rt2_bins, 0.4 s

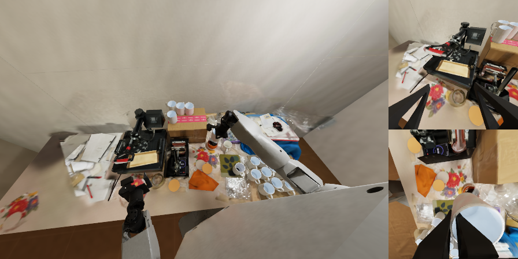R 484 -287 339, 9 22 -97, 87 -50 -3, 8. L 440 258 367, 92 3 -40, 3 -100 -2, 89. Base. Head -25 54. Camera 177 29 991, 54 -25 -80, -43 -90 -1

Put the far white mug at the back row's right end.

0 180 126 150 126 129 130 255 128 128 128 128 128 128 2 128 128 128 128 128
